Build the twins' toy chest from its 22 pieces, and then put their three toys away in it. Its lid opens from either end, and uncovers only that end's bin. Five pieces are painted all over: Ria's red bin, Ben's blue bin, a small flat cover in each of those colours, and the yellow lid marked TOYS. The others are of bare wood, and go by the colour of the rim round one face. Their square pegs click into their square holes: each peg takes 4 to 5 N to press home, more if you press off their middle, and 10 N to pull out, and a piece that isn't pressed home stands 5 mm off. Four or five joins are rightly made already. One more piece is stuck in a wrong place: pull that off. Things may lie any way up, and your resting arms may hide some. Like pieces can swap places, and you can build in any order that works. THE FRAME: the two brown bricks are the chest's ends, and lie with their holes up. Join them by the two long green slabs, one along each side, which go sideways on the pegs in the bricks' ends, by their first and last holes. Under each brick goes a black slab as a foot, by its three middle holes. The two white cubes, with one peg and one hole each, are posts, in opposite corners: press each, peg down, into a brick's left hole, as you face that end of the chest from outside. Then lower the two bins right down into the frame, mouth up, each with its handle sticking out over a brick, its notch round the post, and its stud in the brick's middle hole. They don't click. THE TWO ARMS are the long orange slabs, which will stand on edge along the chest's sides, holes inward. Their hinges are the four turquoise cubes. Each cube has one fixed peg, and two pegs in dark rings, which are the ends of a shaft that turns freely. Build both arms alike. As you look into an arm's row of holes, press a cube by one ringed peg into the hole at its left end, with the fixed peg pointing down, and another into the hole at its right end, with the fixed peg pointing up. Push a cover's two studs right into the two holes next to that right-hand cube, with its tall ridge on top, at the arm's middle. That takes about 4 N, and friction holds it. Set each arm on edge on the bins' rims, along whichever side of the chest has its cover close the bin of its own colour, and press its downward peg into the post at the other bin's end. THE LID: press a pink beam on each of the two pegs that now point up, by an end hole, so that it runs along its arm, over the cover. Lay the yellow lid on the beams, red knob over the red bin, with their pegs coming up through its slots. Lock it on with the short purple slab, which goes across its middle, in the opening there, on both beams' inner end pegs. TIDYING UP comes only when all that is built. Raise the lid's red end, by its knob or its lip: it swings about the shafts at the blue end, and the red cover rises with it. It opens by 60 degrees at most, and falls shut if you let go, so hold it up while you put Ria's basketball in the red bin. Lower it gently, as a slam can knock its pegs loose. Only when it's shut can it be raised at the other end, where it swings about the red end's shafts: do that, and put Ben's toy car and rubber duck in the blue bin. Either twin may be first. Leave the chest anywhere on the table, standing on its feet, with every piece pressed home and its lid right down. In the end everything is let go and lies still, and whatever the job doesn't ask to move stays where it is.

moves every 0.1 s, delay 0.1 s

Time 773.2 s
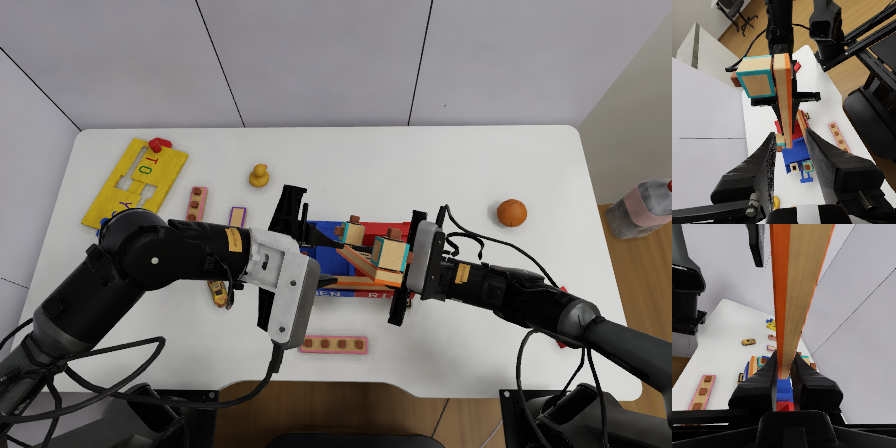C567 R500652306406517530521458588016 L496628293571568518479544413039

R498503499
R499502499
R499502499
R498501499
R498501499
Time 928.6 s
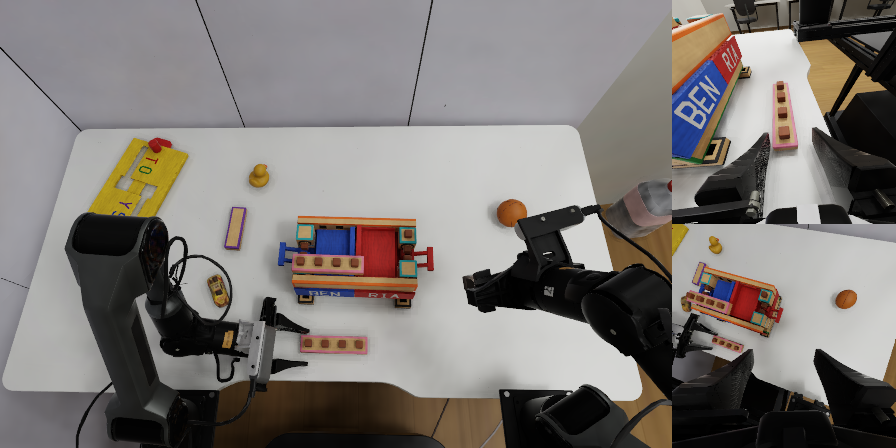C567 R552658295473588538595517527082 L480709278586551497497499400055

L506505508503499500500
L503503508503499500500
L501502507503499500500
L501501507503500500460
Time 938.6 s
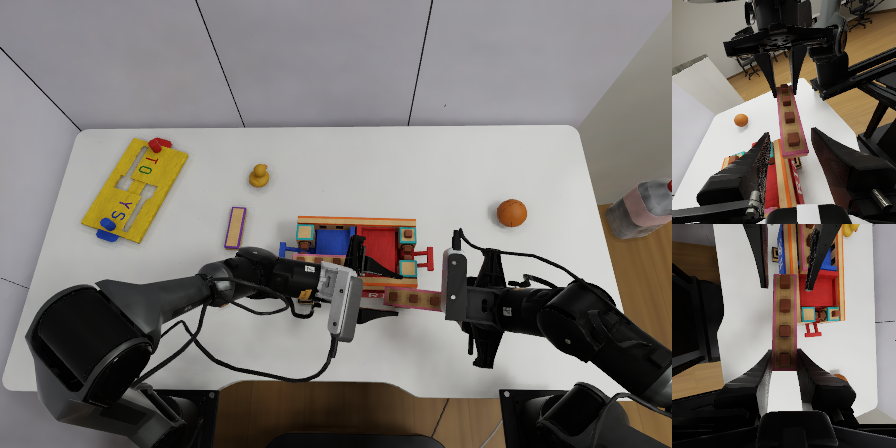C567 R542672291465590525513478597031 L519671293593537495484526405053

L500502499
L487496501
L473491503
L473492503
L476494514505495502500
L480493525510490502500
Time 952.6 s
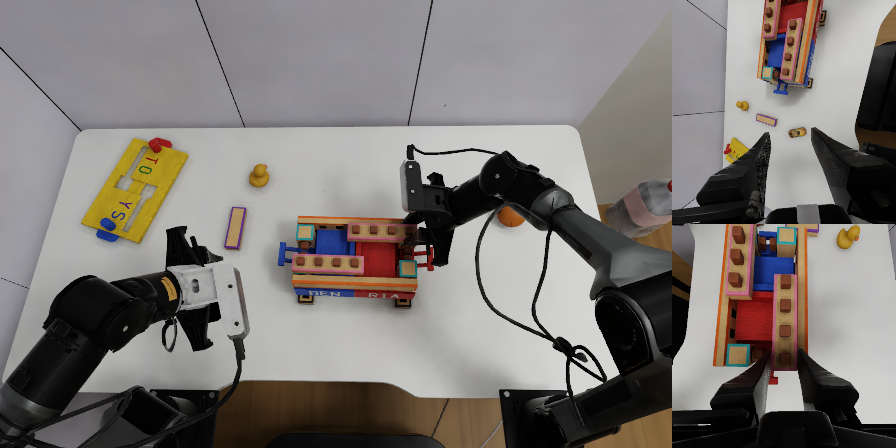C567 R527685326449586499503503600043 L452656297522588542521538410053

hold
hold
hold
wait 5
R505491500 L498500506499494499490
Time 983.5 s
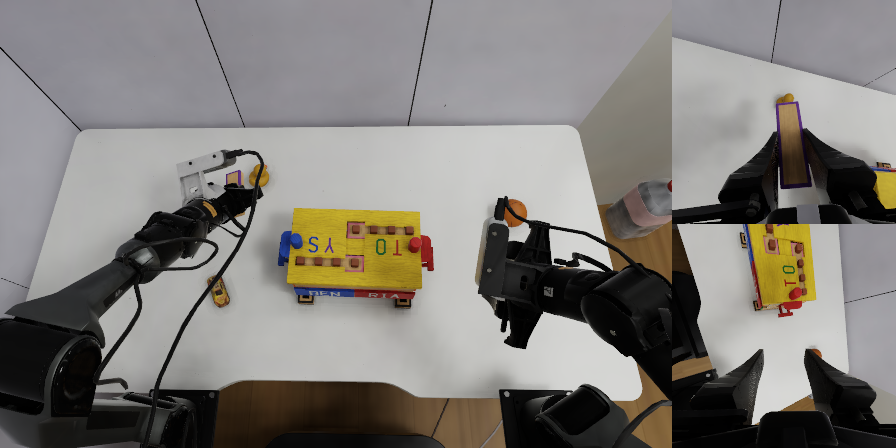C567 R554657297475589537522468592055 L445680349512574566594470516031

L529450493496489495490
L535452489498490497490
L539454486500491499490
L539465484501494501490
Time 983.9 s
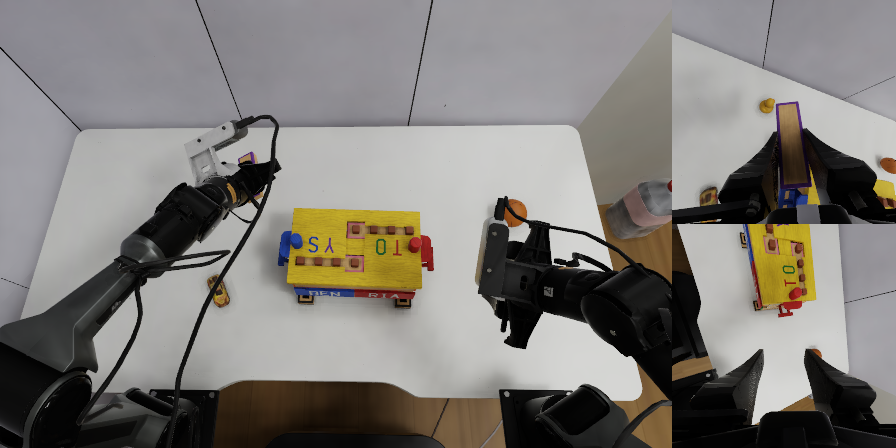C567 R554657297475589537522468592055 L456664348510575566590465527031

L537474483502497503490
L534482483502498504490
L534491482502501506490
L535499481502502508490
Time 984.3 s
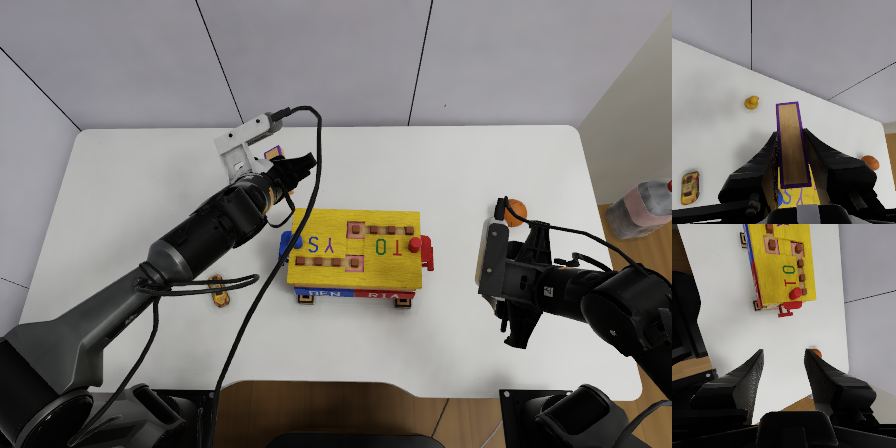C567 R554657297475589537522468592055 L470655344507573568589465528031

L534503480502504509490
L532507479502505511490
L531511478502507512490
L529513478503507512490
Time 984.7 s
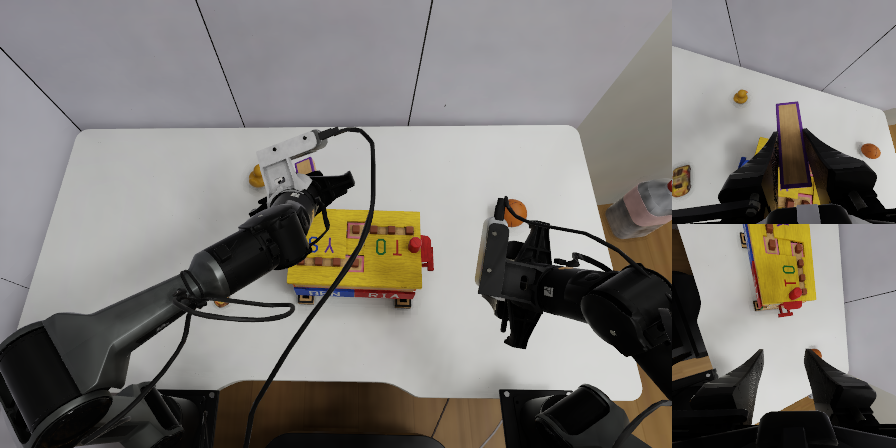C567 R554657297475589537522468592055 L483657338506573569594472521031

L527516477503509513490
L524518476503509514490
L520517478503508513490
L514517481502507512490
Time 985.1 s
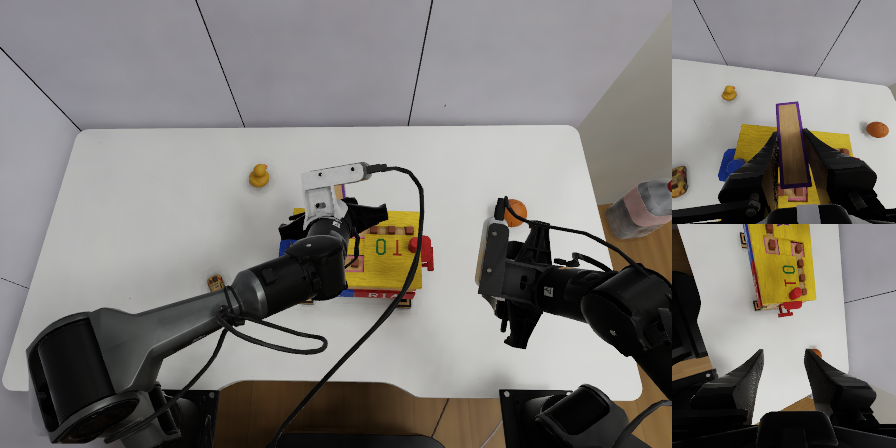C567 R554657297475589537522468592055 L495663330506572569598484509031

L508516484502506511490
L504514487502505511490
L501513488502504510490
L498509492502503508490
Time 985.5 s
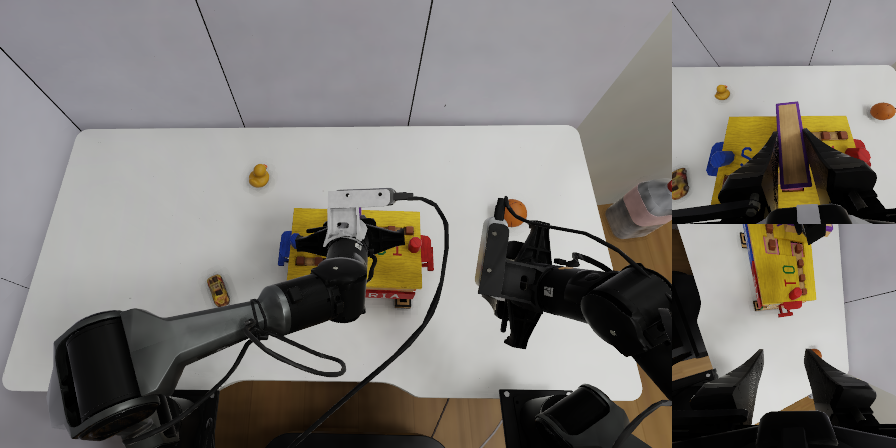C567 R554657297475589537522468592055 L500667326505572570600492501031

L496508494501502506490
L496508495501501506490
L496509495501501506490
L497510494501501506490
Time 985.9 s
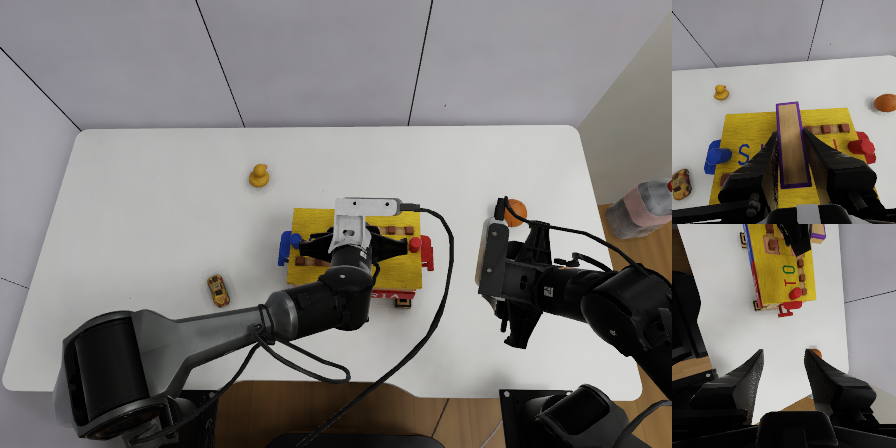C567 R554657297475589537522468592055 L501670324504572570600496498031

L496509495501501505490
L496509495502501505490
L496506496502501504490
L496503497501501504490
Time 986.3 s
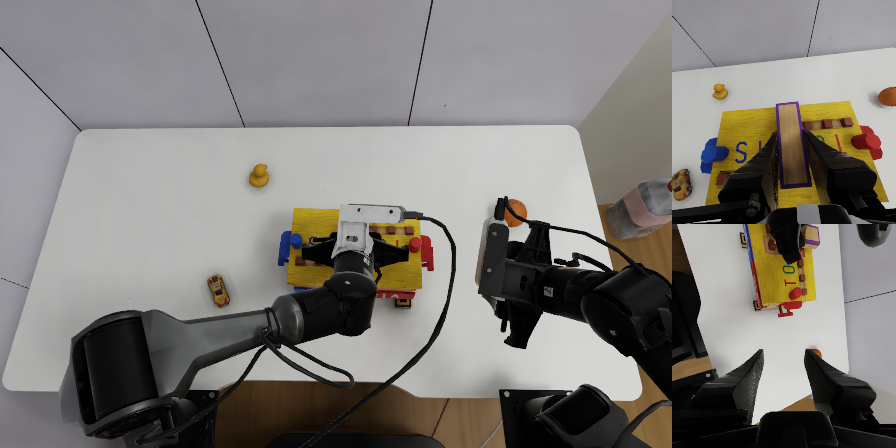C567 R554657297475589537522468592055 L502672323504572570600499496031

L496502498501500503490
L496501498
L496501498
L496501498
L496501498
L496501498
L495501499
L496501500
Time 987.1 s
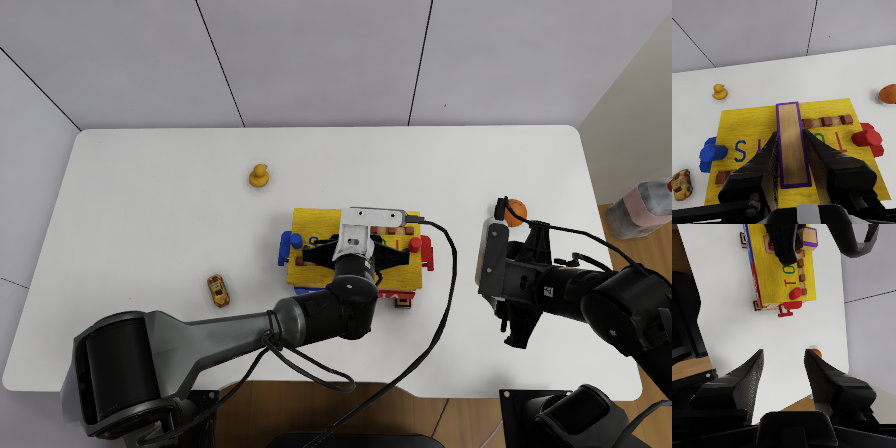C567 R554657297475589537522468592055 L502673322503571570600500495031

L497500500
L498500500
L498500500
L498500500
L498500501
L498500501
L498500500
L498500500
L498500500
L498500501
L498500500
L498500500
L498500500
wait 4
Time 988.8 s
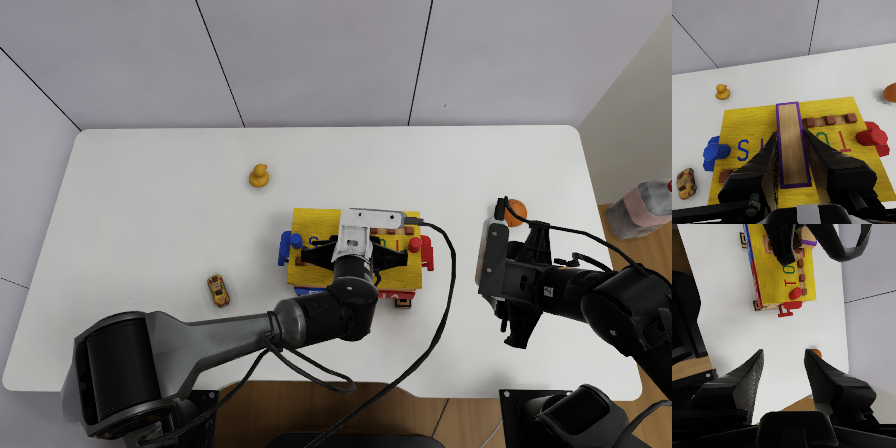C567 R554657297475589537522468592055 L501673322502571570600502495031

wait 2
L500501498499501500490
L500503495
L500504493498502500490
L501503494
L502501497
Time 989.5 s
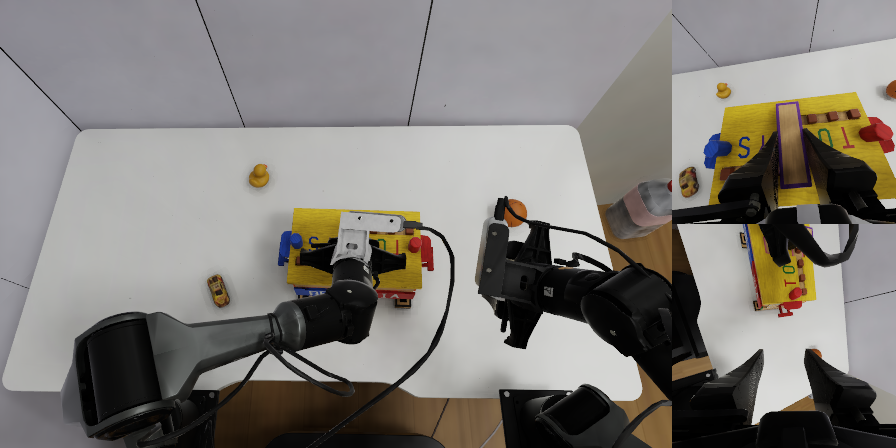C567 R554657297475589537522468592055 L500674321501572570600504495031

L503501498
L503503498
L503504498
L504505499
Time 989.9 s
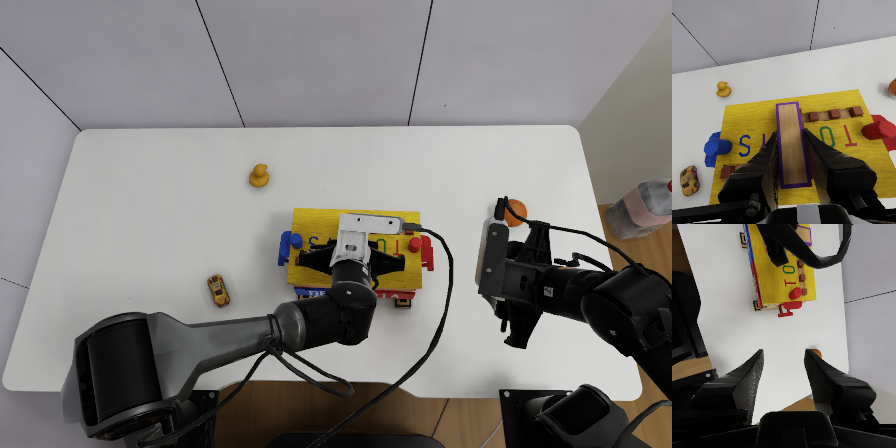C567 R554657297475589537522468592055 L500675321501572569600504495031

L504504499
L504503499
L504502500
L504502500
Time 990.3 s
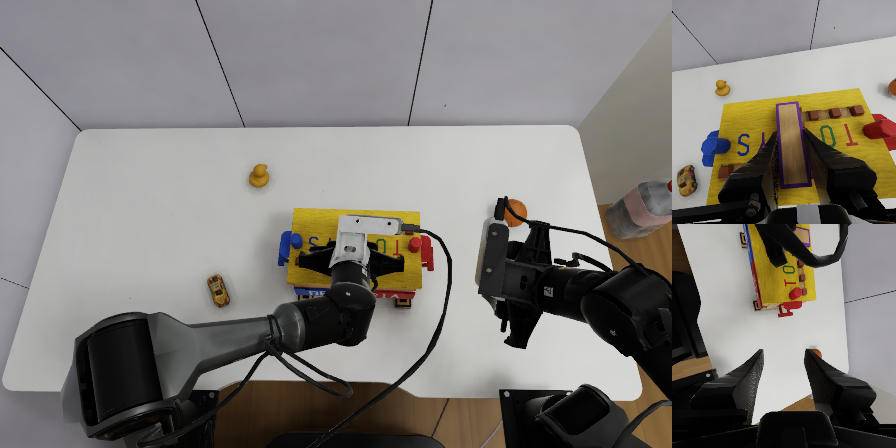C567 R554657297475589537522468592055 L500676321501572569600503495031

L504502499
L504501499
L504501500
L504501500
L504501499
L504501500
L504502500
L504501500
L504501500
L504501499
L504501500
L504501500
L504501499
L504501500
L504501500
L504501500
L504501500
L504501500
L503501500
L502501500
hold
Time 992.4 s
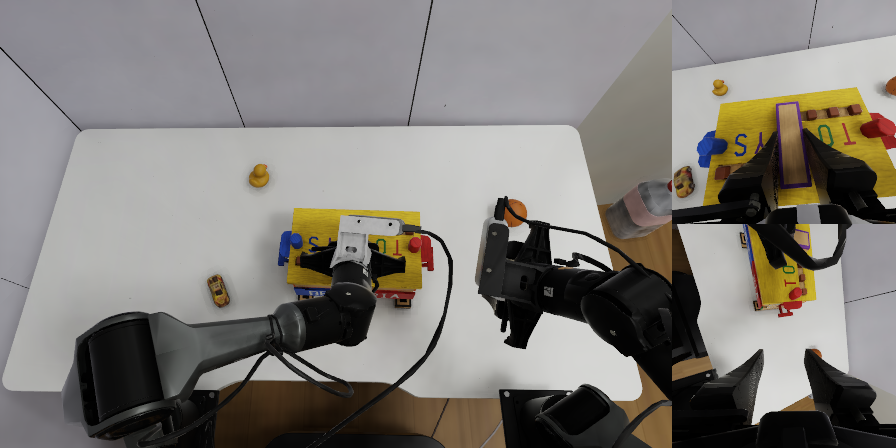C567 R554657297475589537522468592055 L500676320503572569600502494031

hold
hold
L501499500
L501498500
hold
L501500501
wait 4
L499497500
L498496500500499499490
L498494500
L498492500
L498492500
L498493500
L498493503
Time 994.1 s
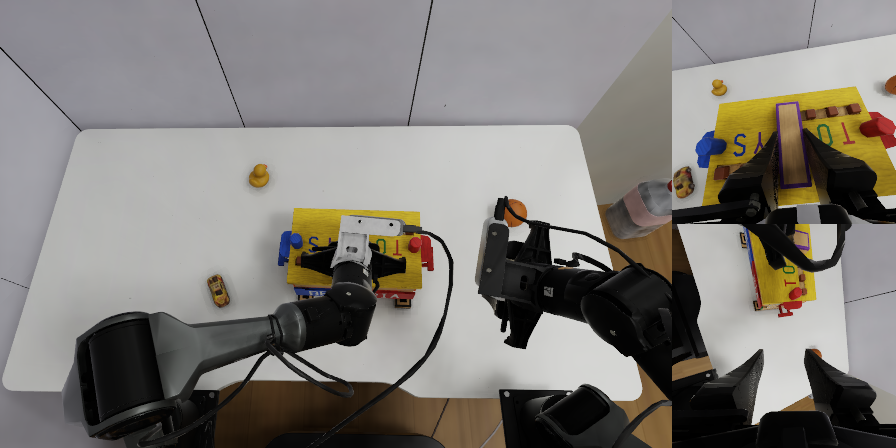C567 R554657297475589537522468592055 L501676320503572569600502493031

L498493505
L499494502
L500497498
L500499498
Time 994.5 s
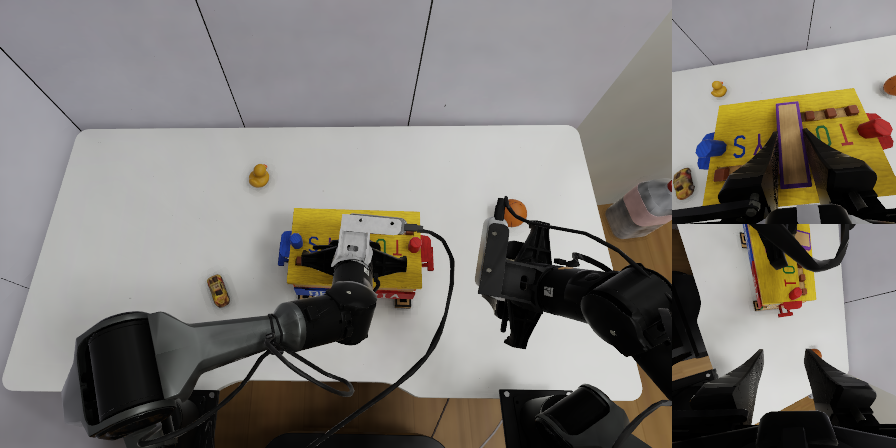C567 R554657297475589537522468592055 L501676321503572569600502493031

L499500499
hold
hold
hold
hold
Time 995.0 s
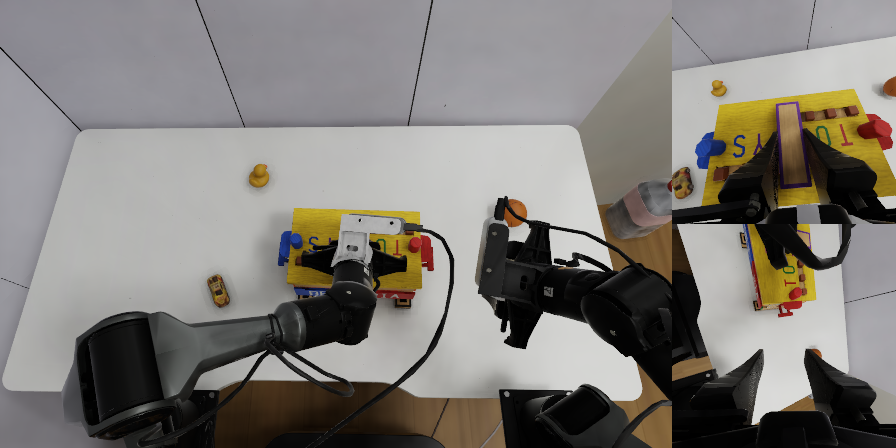C567 R554657297475589537522468592055 L501676321503572569600502494031

hold
L499501499
hold
L499502499
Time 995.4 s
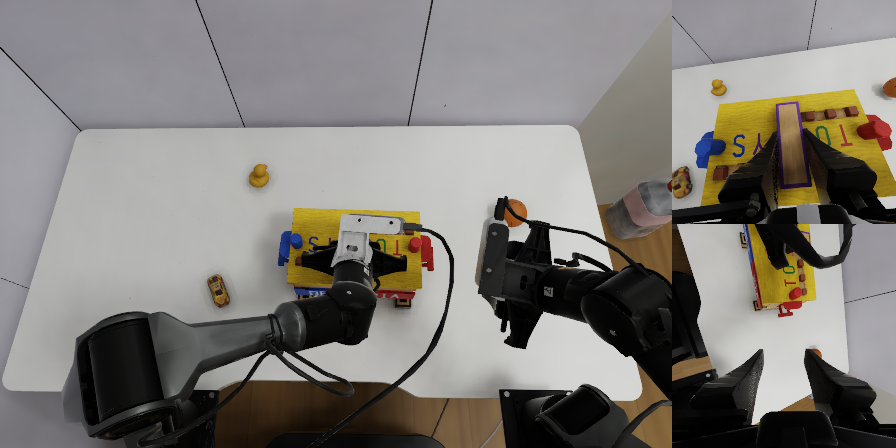C567 R554657297475589537522468592055 L501676321503572569600501494031

L499503499
L499503499
L499503499
L499503500
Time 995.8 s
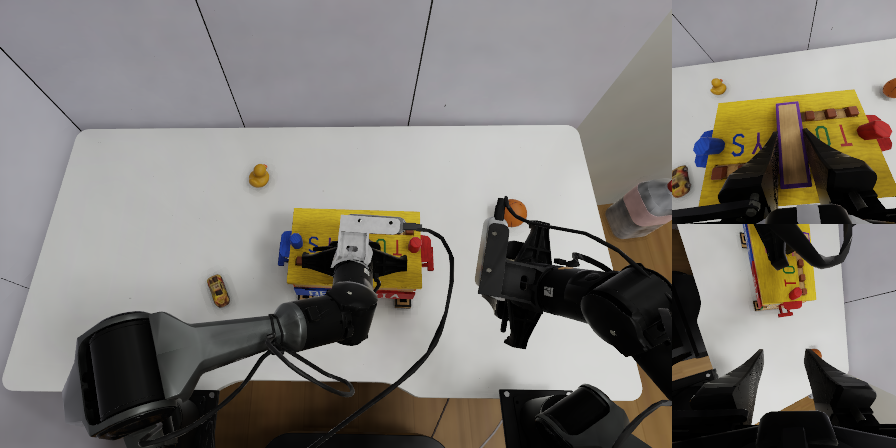C567 R554657297475589537522468592055 L501676320503572569600500495031

L499504500
L499504500
L499505499
L499505499
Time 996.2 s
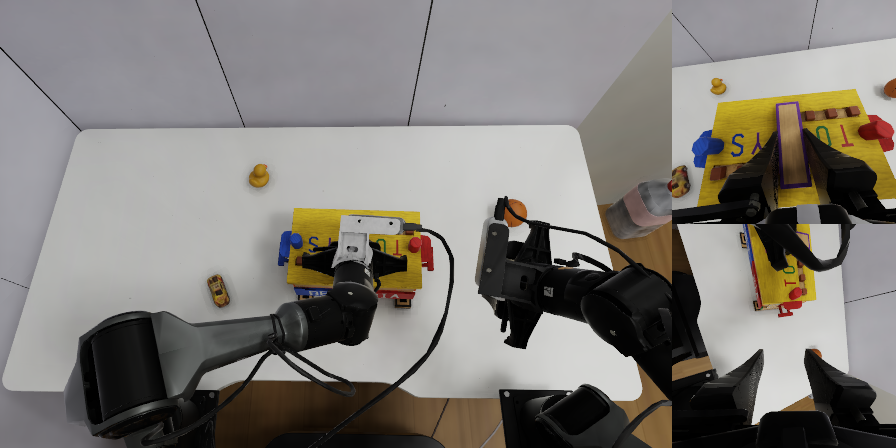C567 R554657297475589537522468592055 L501677321503572569600501496031

L499505499
L499505499
L499505499
L499504499
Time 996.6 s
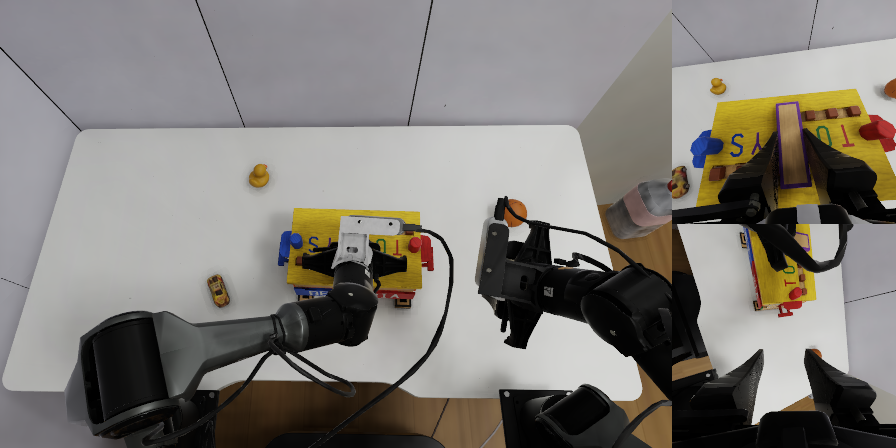C567 R554657297475589537522468592055 L501677321503572569600500495031

L499504499
L499503499
L499503499
L499503499
L499503499
L499502500
L499502500
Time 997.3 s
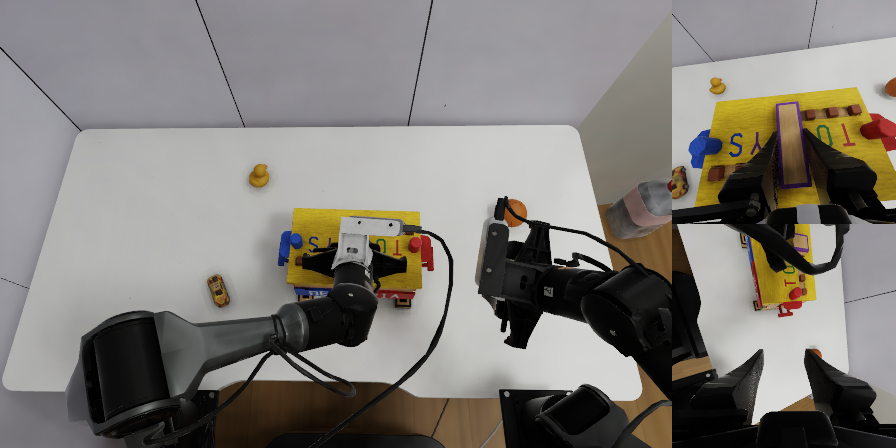C567 R554657297475589537522468592055 L501678320503572569600501495031

L499502500
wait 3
L498507499499500502490
L497512498
L496517497497500503490
L495521496496500503490
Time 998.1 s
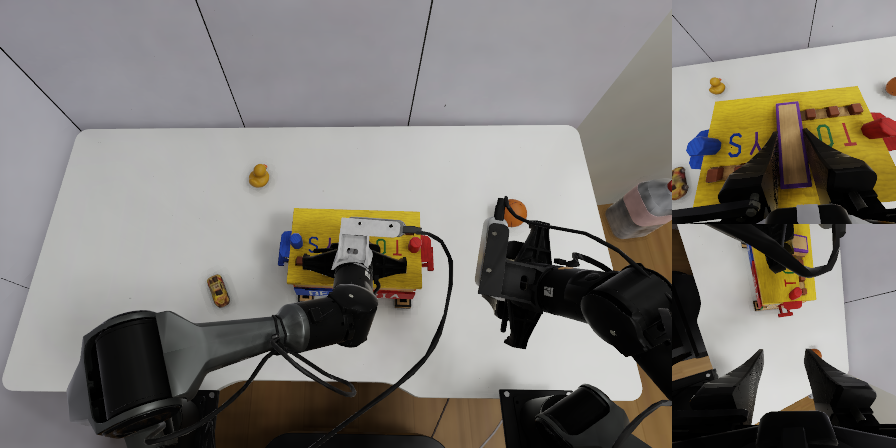C567 R554657297475589537522468592055 L501678320503572569600501495031

L494525494495500504490
L493530493494500505490
L491534492494500507490
L491538491493500507490
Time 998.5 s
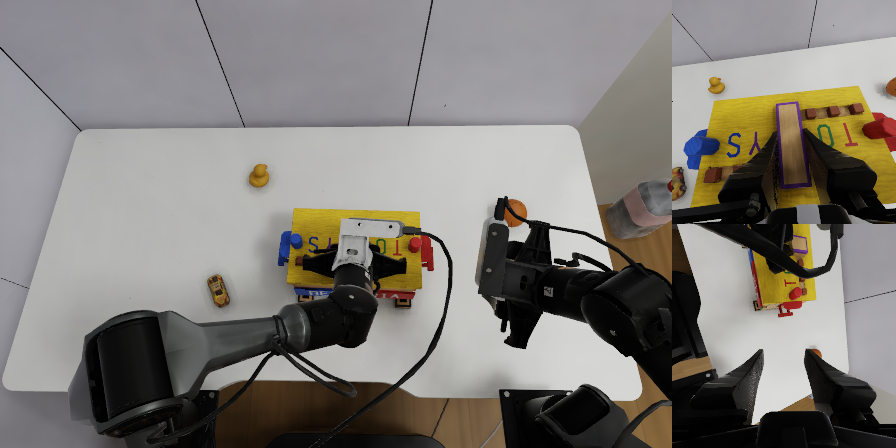C567 R554657297475589537522468592055 L501679321503572570600501495031

L491539490492500507490
L491542489491500507490
L490546487490500508490
L490548486489500508490
L490550485489501508490
L489553484488500508490
L489552484488500508490
L489552484489500508490
L491544487490500507490
L492535489492500505490
L493528491493500504490
L495521493495500503490
L496515495496500502490
L497510497498500502490
L498503499499500501490
L498497501500500500490
L498498501
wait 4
L499499500500500500526
L499499499500500500526
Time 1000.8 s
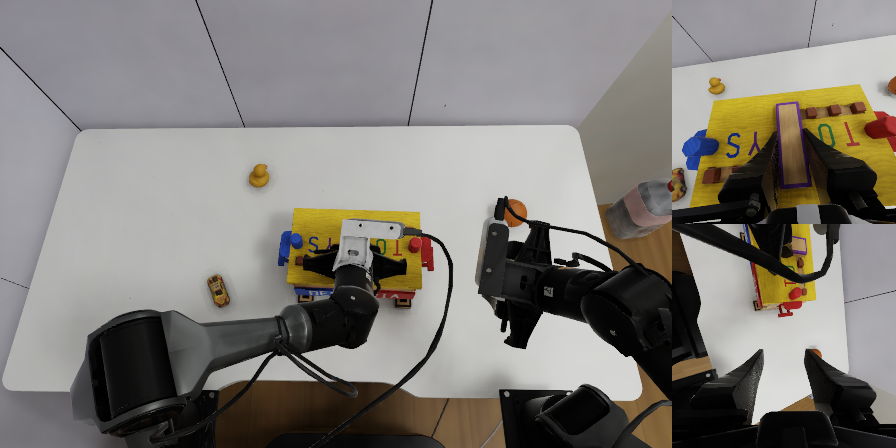C567 R554657297475589537522468592055 L501679321503572570600502494033

L499499500500500500521
hold
hold
hold
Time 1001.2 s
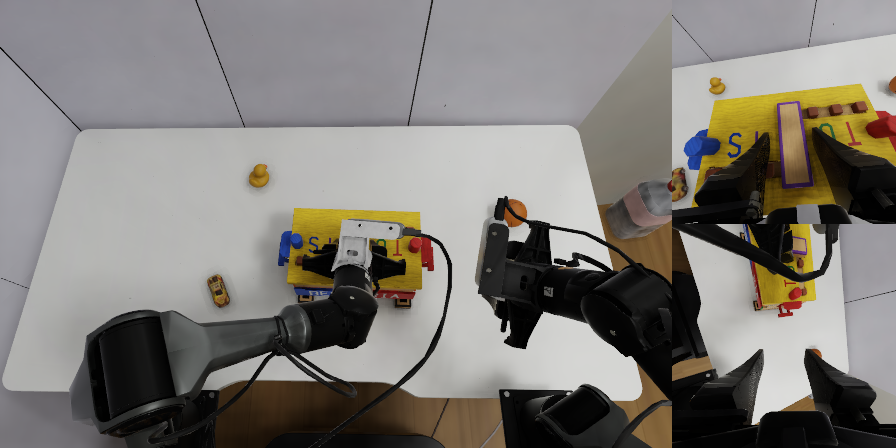C567 R554657297475589537522468592055 L501679320502572570600502494055

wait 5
R501502508498504501528
R502503516496509501528
R505504527494515501515
R505504535492518501500
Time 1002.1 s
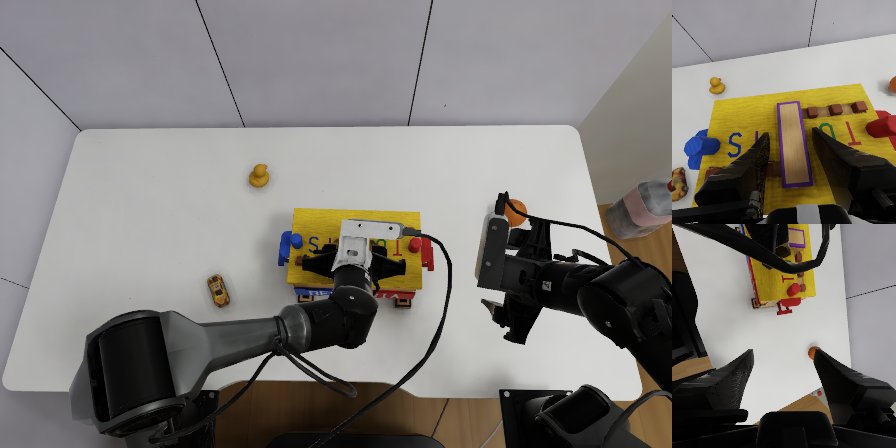C567 R555658299478591536526470592082 L501679320503572570600502494055

R507506539492521502500 L500489490
R509508540492521502500 L500479480
R510510537492520501500 L512475480499504499489
R511509534493518501500 L525475484498508500489
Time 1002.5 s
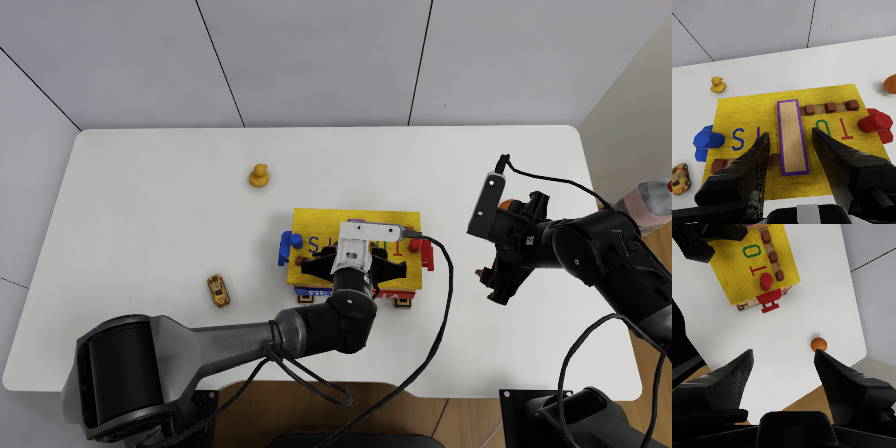C567 R557662310485595529545481587082 L501676317504572569600501494053

R510509528495516501500 L532478490498509499494
R511510526495515501500 L537480494498511499500
R512512526495515501500 L540484496498512500500
R513512526495515501500 L540488497499513501500
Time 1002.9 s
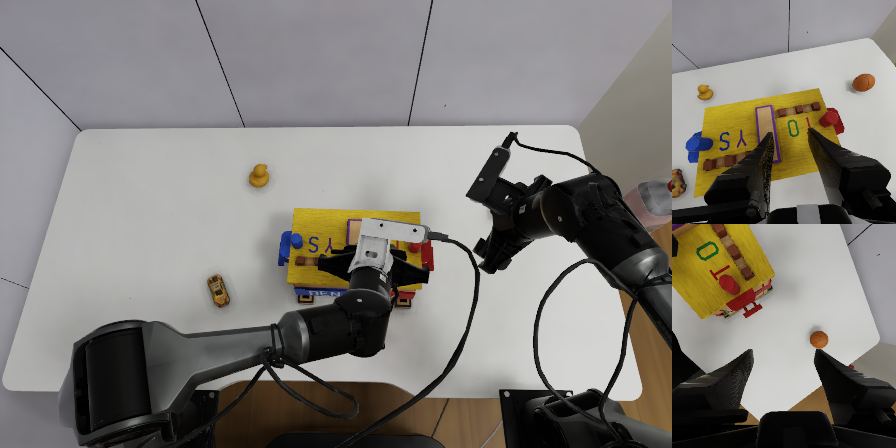C567 R560667319490597523560487579082 L511669315512574566599498484045

R516515528494516501500 L538500497498514503500
R519518531494518501500 L534510496498514505500
R515514524495514501500 L526512496498511505500
R516516522495515501500 L515508498499506503500
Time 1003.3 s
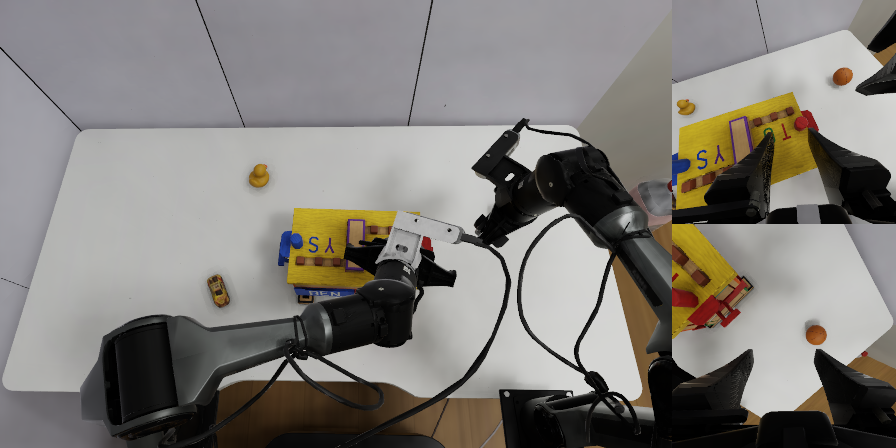C567 R565673327493598517573493568082 L522669315519576562595501470045

R519519523495516501500 L508503499
R517517520496514501500 L505500500
R519519520495515501500 L505500500
R521522521495516501500 L505500500
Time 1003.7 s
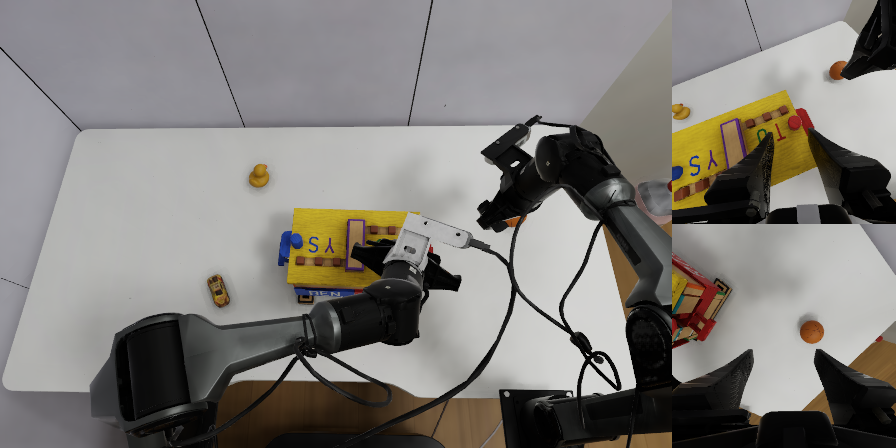C567 R570679332496599511582497556082 L524670314519577561594503467045

R519519519496514500500 L505500500
R520521517496514500500 L505500500
R519520516496514500500 L505501500
R519519515496513501500 L505501500
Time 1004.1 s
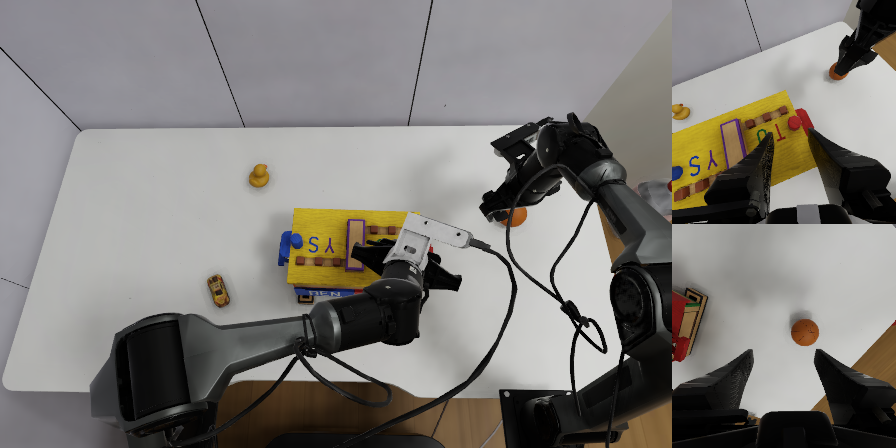C567 R575687337497600505590500543082 L524670314519577561594503467045

R516515512497510501500 L503501500
R513511509498508500500 L503500500
R511509507499507500500 L503500500
R509508506499507500500 L503500500
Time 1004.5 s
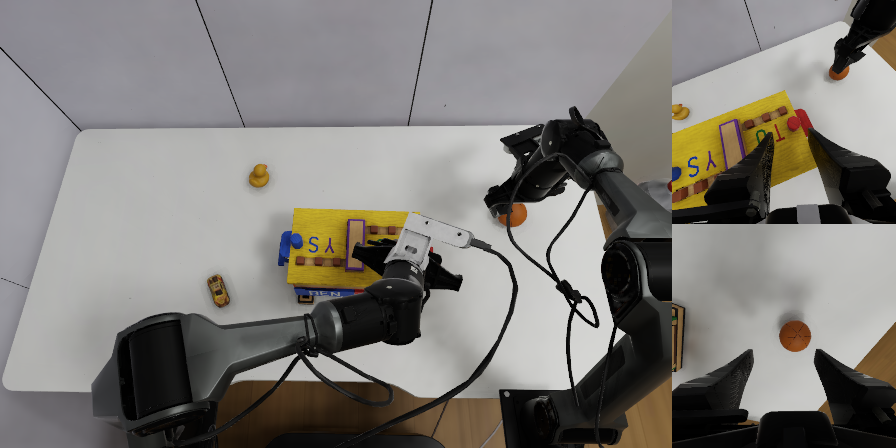C567 R580693340497600502594502533082 L524670314519577561594503467045

R508507506499506500500 L503500500
R507505506500505500500 L503500500
R507504506500505500500 L503500500
R507504506500504500500 L502500500
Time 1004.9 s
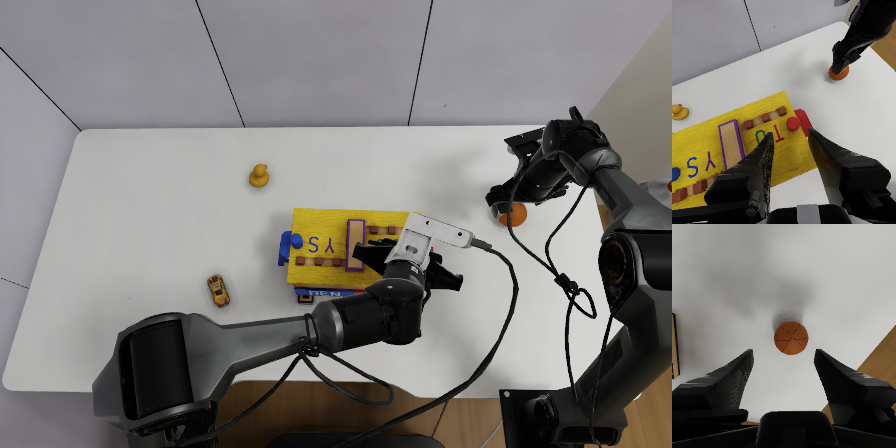C567 R582696341497600499596503528082 L525670314519577561594503467045

R507505507500504500500
R505503505500503500500
R504500504
R503499504
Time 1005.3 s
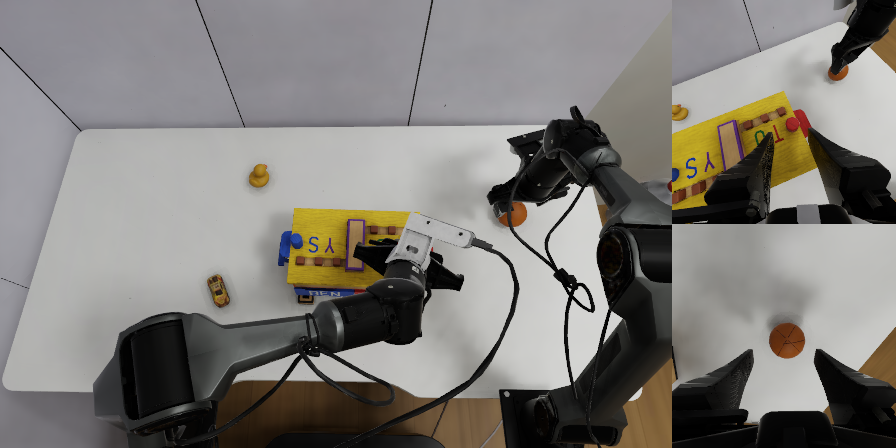C567 R583697342497600498597503525082 L525670314519577561594503467045

R502498504
R502498503
R501498503
R501498503
R501498503
R501498503
R501498503
R501499502
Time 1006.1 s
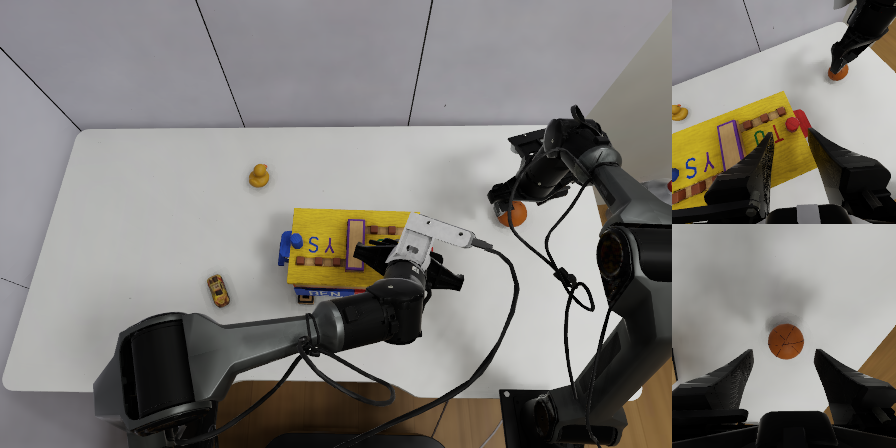C567 R584697342497600499597503525082 L525670314519577561594503467045

R501499500
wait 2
R501508500 L503506504
R501515500 L505511508
R501519500 L505513510
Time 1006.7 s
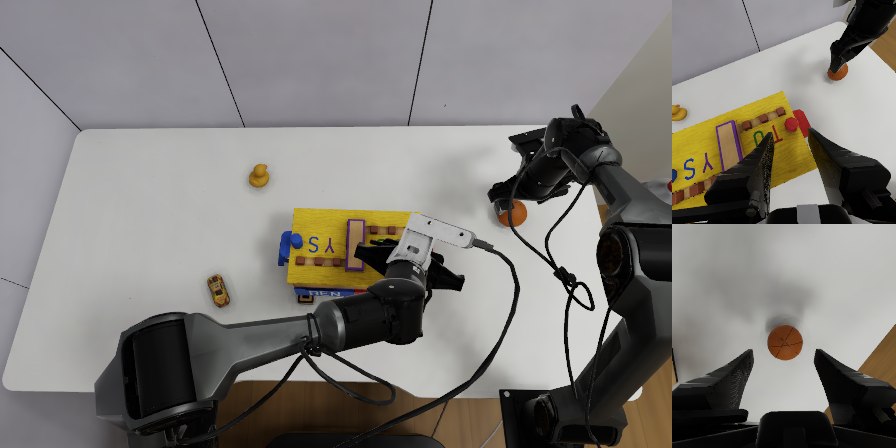C567 R584698343498600499597503524082 L526671314520577561594503466045

R500519498 L503511511500500499500
R500514497 L501507510
R500512497 L500505509
R500511497 L499506508
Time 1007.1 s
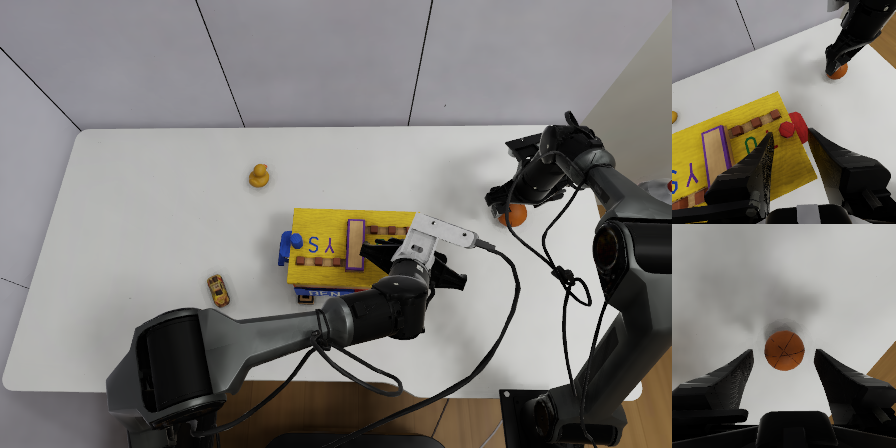C567 R584703343498600500597502524082 L528675316521577560593502465045

R500512497 L499507509
R500512497 L499507509
R500512497 L500506509
R500510497 L500504508
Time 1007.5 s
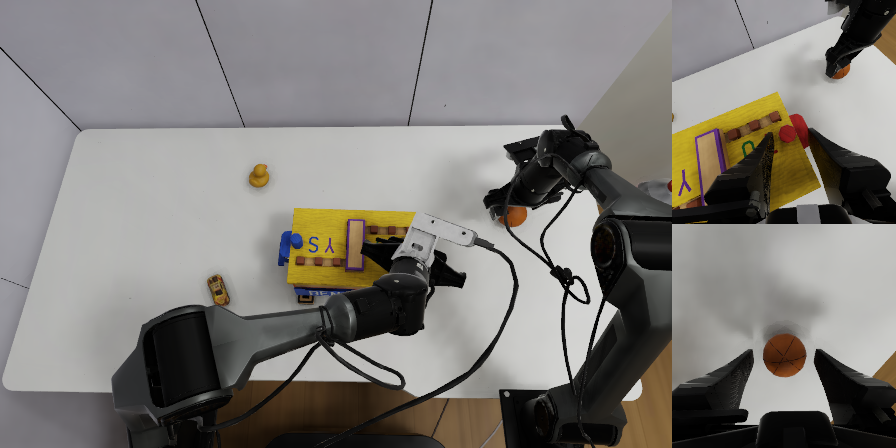C567 R584705343497600500597502524082 L528677318521577560593502464045

R500507497499500500460 L499502507501498499460
R500505497499500500460 L498500505501498499460
R500504497499500500460 L497500505500498499471
R500503497499500500460 L498500504500499499480
